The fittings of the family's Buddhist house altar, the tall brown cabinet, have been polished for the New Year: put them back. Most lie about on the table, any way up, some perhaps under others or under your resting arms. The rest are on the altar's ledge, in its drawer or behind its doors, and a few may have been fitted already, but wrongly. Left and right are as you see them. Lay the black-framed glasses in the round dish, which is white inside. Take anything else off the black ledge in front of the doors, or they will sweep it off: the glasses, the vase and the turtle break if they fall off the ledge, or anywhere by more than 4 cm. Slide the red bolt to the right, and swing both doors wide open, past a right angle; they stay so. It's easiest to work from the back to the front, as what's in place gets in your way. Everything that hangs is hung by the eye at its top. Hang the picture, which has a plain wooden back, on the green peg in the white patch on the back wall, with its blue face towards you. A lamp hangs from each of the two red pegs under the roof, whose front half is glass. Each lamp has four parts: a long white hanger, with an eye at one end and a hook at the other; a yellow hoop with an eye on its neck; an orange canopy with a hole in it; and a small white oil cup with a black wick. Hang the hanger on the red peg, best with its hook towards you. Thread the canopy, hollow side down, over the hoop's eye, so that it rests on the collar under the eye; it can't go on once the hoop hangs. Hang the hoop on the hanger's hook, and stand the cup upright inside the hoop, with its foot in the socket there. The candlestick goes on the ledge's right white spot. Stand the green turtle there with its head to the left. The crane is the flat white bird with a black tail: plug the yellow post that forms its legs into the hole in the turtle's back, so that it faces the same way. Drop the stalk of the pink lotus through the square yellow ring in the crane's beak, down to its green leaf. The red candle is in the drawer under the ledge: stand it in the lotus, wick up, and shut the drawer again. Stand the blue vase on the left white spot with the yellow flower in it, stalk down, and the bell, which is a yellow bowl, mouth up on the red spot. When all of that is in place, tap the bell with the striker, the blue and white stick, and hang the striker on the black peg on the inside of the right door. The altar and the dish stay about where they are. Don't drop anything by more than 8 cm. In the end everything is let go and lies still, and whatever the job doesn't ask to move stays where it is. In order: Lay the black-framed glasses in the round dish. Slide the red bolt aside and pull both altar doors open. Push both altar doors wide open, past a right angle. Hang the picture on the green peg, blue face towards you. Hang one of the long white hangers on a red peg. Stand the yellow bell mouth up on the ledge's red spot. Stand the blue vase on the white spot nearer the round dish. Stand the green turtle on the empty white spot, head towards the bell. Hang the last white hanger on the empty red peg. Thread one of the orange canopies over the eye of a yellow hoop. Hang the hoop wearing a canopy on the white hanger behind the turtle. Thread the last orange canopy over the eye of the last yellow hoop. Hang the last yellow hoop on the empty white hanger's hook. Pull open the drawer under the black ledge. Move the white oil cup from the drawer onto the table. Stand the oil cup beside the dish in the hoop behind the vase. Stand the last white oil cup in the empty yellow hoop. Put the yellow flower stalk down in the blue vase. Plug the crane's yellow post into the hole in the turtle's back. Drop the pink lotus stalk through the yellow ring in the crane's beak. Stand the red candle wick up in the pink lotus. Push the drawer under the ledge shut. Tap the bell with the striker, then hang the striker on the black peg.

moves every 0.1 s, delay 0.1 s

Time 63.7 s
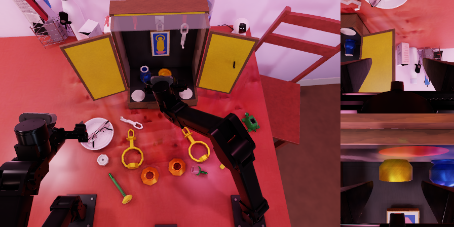C565 R497692384493535593400499492077 L421662319499565576400499499086

R500508512
R500508511
R501505507
R501501504
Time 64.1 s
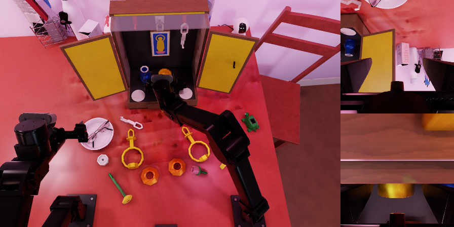C565 R497697389493535593400499493077 L421662319499565576400499499086

R500499502
hold
R501501500500500499460
R501500500500500499460
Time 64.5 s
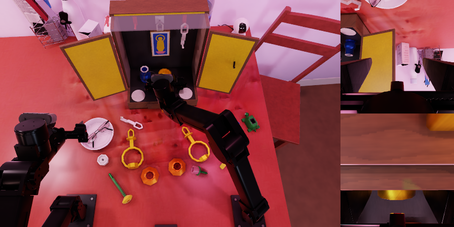C565 R497697389493535593400499493070 L421662319499565576400499499086

R501500500500500499460
R501500500500500499460
R501500500500500499460
R501500500500500499460
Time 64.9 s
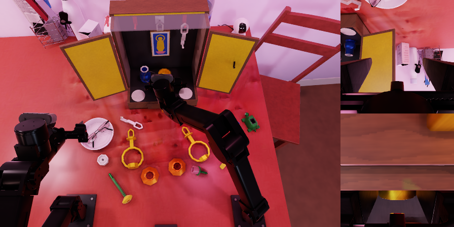C565 R497697389493535593400499493056 L421662319499565576400499499086

R501483500
R501465500
R501469500
R500479501
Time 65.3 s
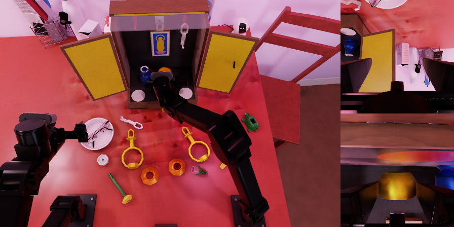C565 R497691389493536593400501493056 L421662319499565576400499499086

R501496500
hold
hold
hold
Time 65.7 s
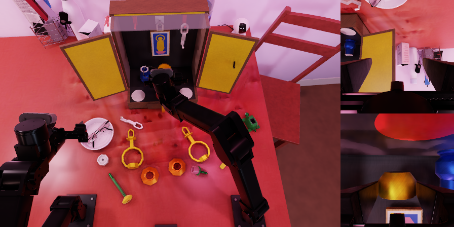C565 R497689389493535593400500493056 L421662319499565576400499499086

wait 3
R499498477499500502490
R498498455
R492501443
R487505443502501501490
R494505466502502501490
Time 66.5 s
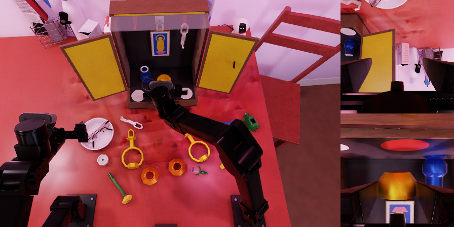C565 R496689373492537593400500491056 L421662319499565576400499499086

R500500488502503501490
R504496501502503502490
R503497501
R501498501
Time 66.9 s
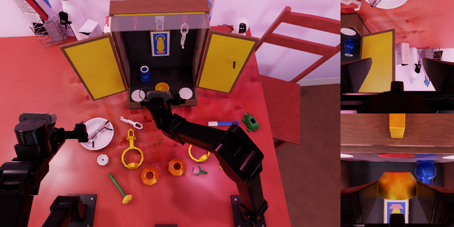C565 R494690367493536593400501493056 L421662319499565576400499499086

R501498501
R501498500
R501498500
R501498500
R501498500
R501498500
R501498500
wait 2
